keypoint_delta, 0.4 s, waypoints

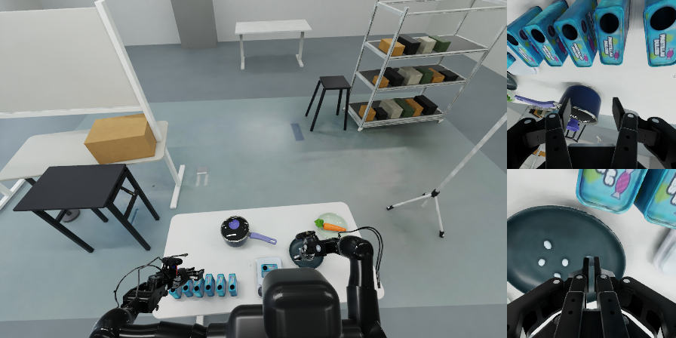R 229 1223 480, -5 98 19, -97 0 -24, 8. L -308 1120 383, 37 79 49, -93 27 26, 56. Camera 1296, -2 73 69, 100 3 0

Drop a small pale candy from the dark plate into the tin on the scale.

R441449468454496502481496486 L500500500495501501504499499
